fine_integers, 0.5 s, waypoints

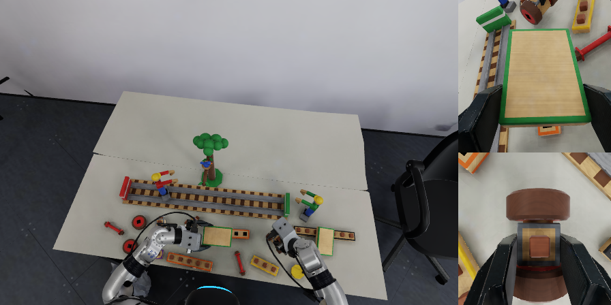R 288 -189 55, 34 34 -88, 67 -75 -3, 31. L 268 51 116, 20 -85 -49, -91 3 -42, 64. Camera 49 -21 1073, 49 3 -87, 9 -100 1
28825,-18948,5456,-26777,-10080,-6617,3100,26768,5083,11550,14544,-19244,12857,6361

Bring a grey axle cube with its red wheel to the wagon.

29159,-18192,5269,-26448,-10539,-6862,0,26741,5084,11534,14547,-19245,12853,2244
